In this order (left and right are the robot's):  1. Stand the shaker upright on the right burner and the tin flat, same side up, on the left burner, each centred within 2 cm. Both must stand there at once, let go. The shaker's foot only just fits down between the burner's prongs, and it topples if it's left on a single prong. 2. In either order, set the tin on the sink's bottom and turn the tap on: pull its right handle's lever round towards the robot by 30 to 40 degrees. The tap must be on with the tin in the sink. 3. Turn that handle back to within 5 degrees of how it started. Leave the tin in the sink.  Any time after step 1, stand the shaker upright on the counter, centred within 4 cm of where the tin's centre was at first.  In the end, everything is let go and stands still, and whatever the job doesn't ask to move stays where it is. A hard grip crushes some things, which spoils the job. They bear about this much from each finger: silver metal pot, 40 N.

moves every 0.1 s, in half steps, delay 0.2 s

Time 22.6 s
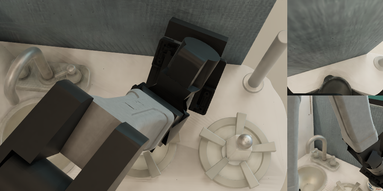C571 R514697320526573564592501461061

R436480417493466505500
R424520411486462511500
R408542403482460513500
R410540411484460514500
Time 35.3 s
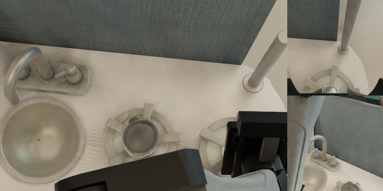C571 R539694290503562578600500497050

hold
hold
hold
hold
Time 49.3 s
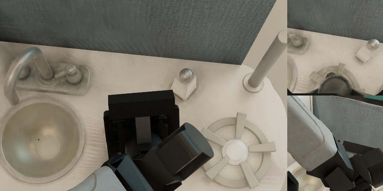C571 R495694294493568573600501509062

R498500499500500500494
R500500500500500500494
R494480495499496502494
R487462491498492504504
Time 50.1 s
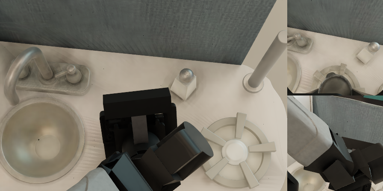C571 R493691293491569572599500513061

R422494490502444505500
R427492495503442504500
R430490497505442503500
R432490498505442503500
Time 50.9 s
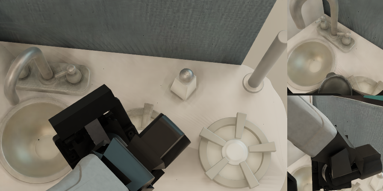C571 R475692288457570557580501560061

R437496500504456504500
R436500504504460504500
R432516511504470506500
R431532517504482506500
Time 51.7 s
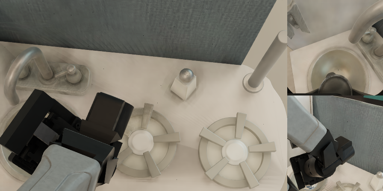C571 R455698286436569535551503586061

R497530543513508497500
R497522543513506497500
R494520539511506496500
R490522529508504497500
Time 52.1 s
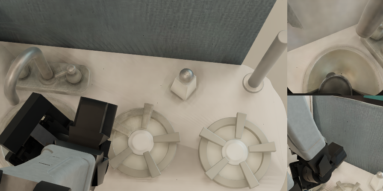C571 R452706288436568536553505585061

R490520520505504498500
R495516520505504498500
R495514520505504498500
R495512515
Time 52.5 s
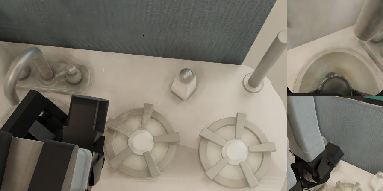C571 R450709291437567538553503585061

R495514511
R493514510
R495512506
R497508505
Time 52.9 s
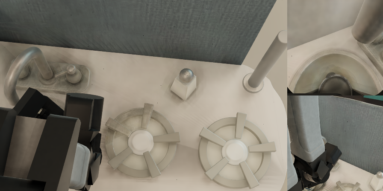C571 R449711293437567539554501584061

R500504504
R499504502
R499506497
R498506495
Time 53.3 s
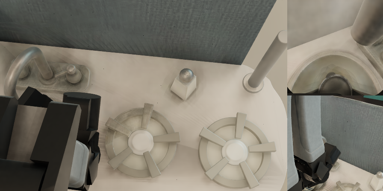C571 R448712294437567540554500584061

R499506493
R500504496
hold
hold
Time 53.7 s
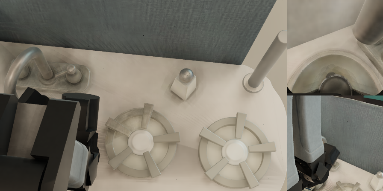C571 R448712294438567540555501584061

hold
hold
R500500500500500500514
R500500500500500500511
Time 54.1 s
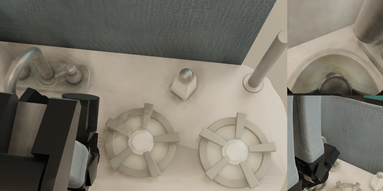C571 R448712294438567540555501584061

R500500500498500499508
hold
hold
hold
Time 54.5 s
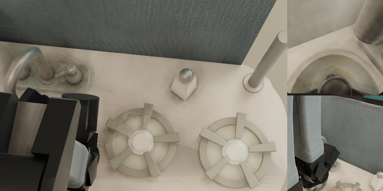C571 R448712294438567540555500584070

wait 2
R513476491
R529454481
R541418476
R541396467
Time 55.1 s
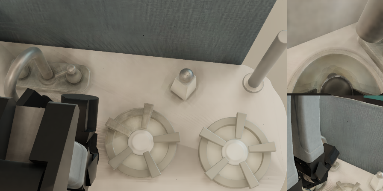C571 R449711293439568540555501583071

R531406464496498512500
R524426461495504520500
R511456474497512530500
R504464500506520532500
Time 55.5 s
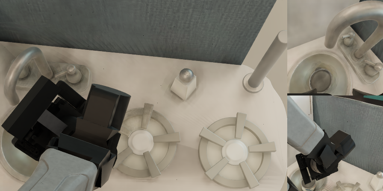C571 R460695296444566550561491579071

R507460535519524529500
R516456557529530528500
R522458573532534525500
R522464578530532524500
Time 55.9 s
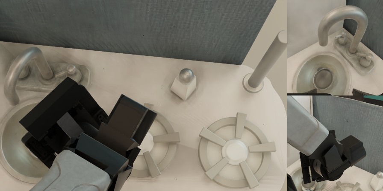C571 R463691294443560556571501571071

R515470561525522517500
R512474562522514513500
R506480556518510509500
R502488550514506507500
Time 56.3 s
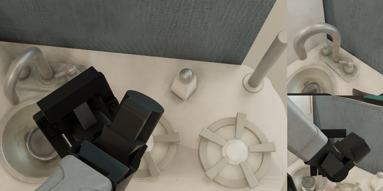C571 R466688303448549570581502558071

R499488542513504504500
R504492533511504501500
R505494529509504500500
R505496527507502499500
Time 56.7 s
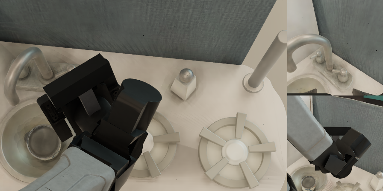C571 R466687310448544573583504556071

R505496527507502499500
R506494528508502497500
R508492533509502495500
R510490529509502495500
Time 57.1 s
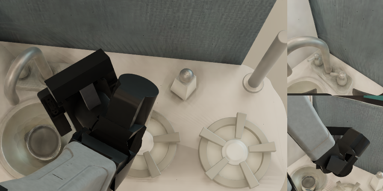C571 R465688312448544574583505555071

R512486526509502495500
R513482524512502495500
R513482522512500495500
R512484521512500495500
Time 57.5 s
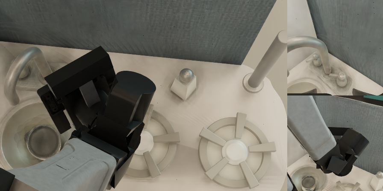C571 R465689313448544574583506555071

R510484521509500495500
R509486518509500495500
R507490512506500496500
R504496506
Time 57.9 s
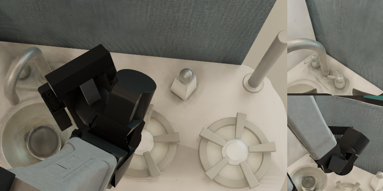C571 R466688315449543575584503555071

hold
hold
hold
hold
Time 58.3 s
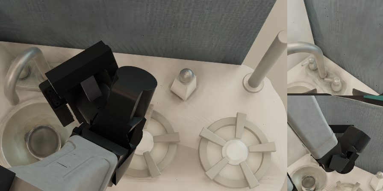C571 R466687316450542576584501555071

R493506501500500500494
R486512502499500502494
R480516508499500502488
R479518510497502501491
R480518513497502501493
R483516512499504502506
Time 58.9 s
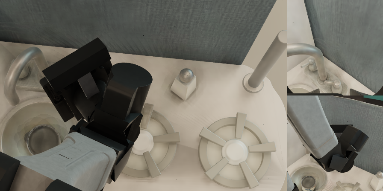C571 R465688318449541575583501556053

R489514508
R492510507
R491510505
R488512505
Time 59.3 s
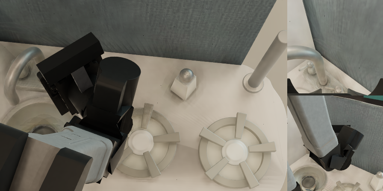C571 R462690320449542575583501556051

R491510500
R490510502
R491508505
R490508502
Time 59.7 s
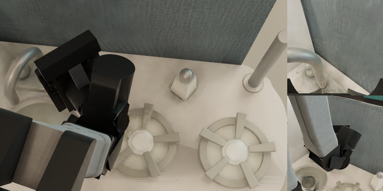C571 R461691322449542576583501555051

R494506499
hold
hold
R497504496
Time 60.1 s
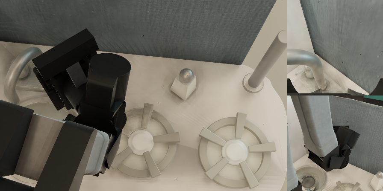C571 R460692323450542576584501555051

R496504494
R496504494
R496504494
R498504495
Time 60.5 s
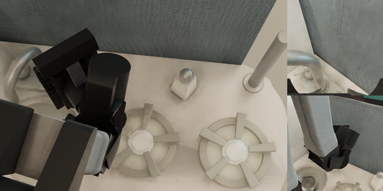C571 R460692323450541576584501555051

R498504495
R498504495
R498504495
R498504495
R498504495
R498504495
R498504495
R499502497
hold
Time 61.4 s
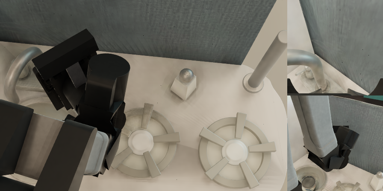C571 R460692323450542576584501555051

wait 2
R500500500500500500493
R500500500500500500493
R500500500500500500487
R502498501501500498487
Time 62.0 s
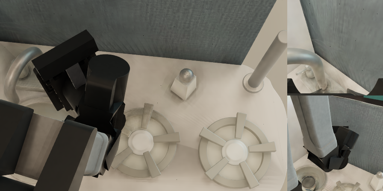C571 R460692322450542576584502555045

R502498501501500498487
R501498503501500498487
R503498504501500498487
R504498502501500498493
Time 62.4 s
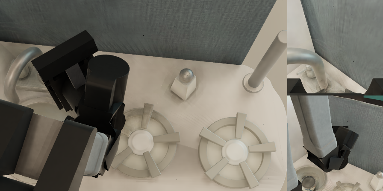C571 R460692322449542576584502555037

R504498502501500498493
R502500501500492500493
R503500499497486501490
R501500498497470501490
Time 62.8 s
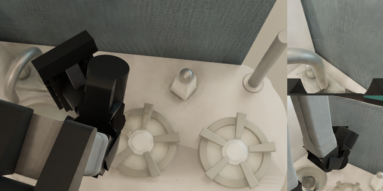C571 R460692322449542576584502555037

R498500495497458501490
R498500495497450501490
R499500493500448500490
R499500493500446500490
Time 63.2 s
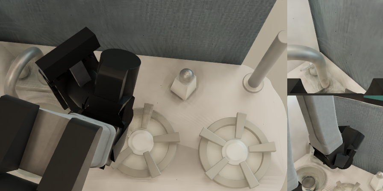C571 R460692322440542568576503565037

R499500493501446498490
R502500492504448497490
R504500493506450496490
R505498494507458495490
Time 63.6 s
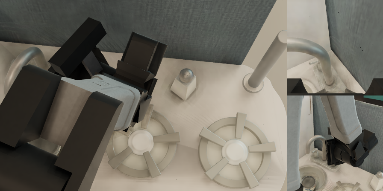C571 R460692321424541550558507581036

R505498494510464494490
R506498496510472494490
R506498496510478494490
R505498498510486494490
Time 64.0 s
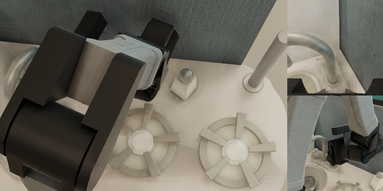C571 R461692320416541535541508591036

R505498498510490494490
R506498501512492495490
R505498503510492494490
R505498503509494495490
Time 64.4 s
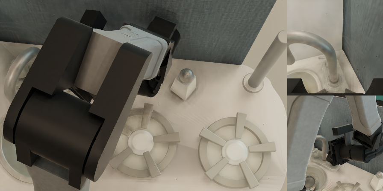C571 R461692320414541531537507593036

R505498503509494495490
R505498503509494495490
R505498503507494495490
R504498504506504496490
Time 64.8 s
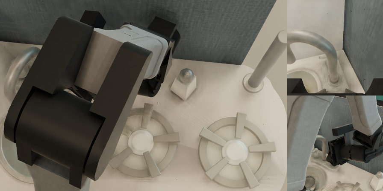C571 R461692320414541531536506593036

R504498504506512496490
R503496504506524496490
R504496506504534496490
R503496508504542496490
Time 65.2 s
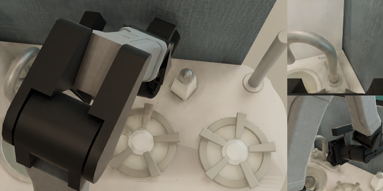C571 R461692320415541534539505592036

R504494511501546498490
R504494511498550499490
R504494511497552501490
R505494509496550503490
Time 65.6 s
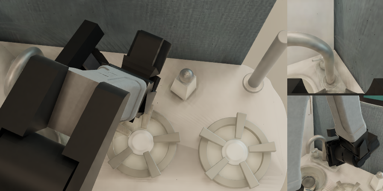C571 R460693321424541550555501583035

R505492509496550503490
R505494509498542504490
R505494507498538504490
R504494504498528504490
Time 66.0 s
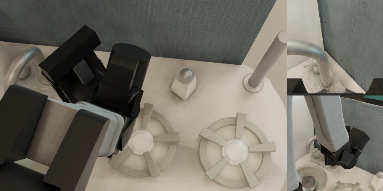C571 R460693322437542566573501569036

R504494504498522504490
R504494502498516504490
R504494502498510504490
R502494501498508504490
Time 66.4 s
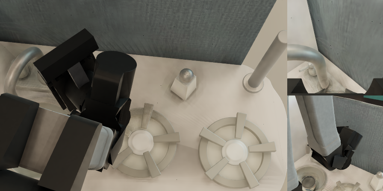C571 R460693322445542572580501560036

R502494501498508504490
R502494501498506504490
R502494501498504504490
R502494501
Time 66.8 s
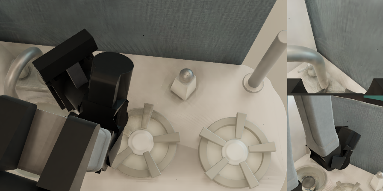C571 R460693322447542573581501558036

R500496500
R500496500
R500496500501500503520
R500496500501500503520
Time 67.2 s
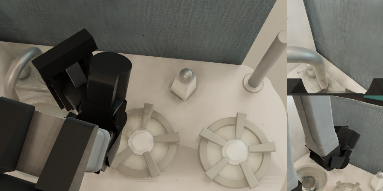C571 R460693322447543574582502557036

R498496499502498501516
hold
R498500499504496497500
R498500499504496497500
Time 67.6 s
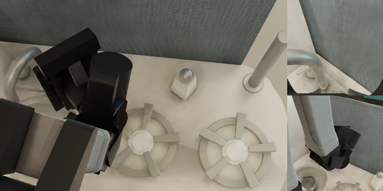C571 R460692323448542574583504555054

hold
R511492483502496496500
R524484465
R535468448
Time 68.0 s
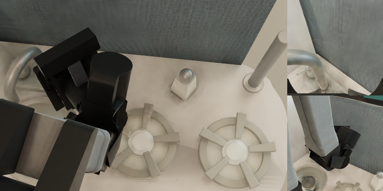C571 R460692322448542575583504556053

R532464435493494501500
R519470431487490505500
R508474435483488507500
R503476450485488508500
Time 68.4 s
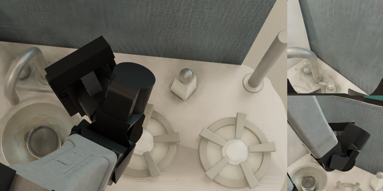C571 R469684318453540579585496553053

R500474460489488508500
R492484471489490508500
R487490480492492507500
R487492491495494506500
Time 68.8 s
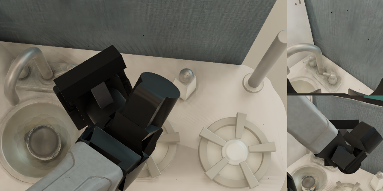C571 R472680311451542576584499554053

R492490498498496504500
R496490503
R498488504
R500488504
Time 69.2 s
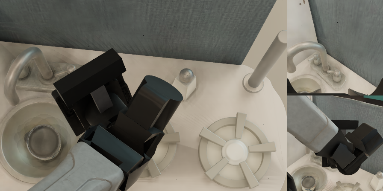C571 R471680309449543574583502556053

R500490504
R500496504
hold
hold
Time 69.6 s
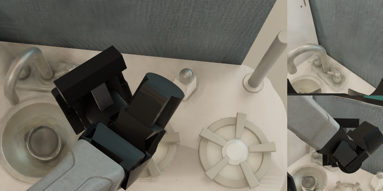C571 R471679309448543574582503557053

hold
hold
hold
hold
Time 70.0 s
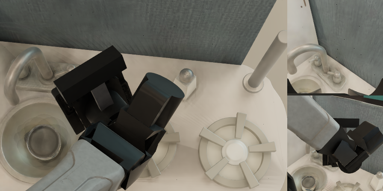C571 R471679309448543574582503557053

hold
hold
hold
hold
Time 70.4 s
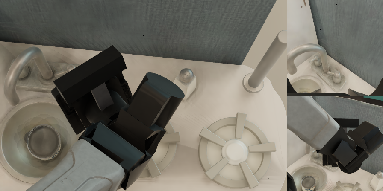C571 R471679309448543574582503557053

hold
hold
